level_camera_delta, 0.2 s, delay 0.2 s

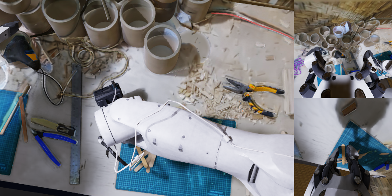R -42 933 88, 1 100 0, 92 -1 40, 23. L -292 583 275, 30 58 76, 93 0 -37, 120. Camera 952, 0 98 20, 100 0 0

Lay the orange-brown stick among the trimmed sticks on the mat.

R505443510500501500519
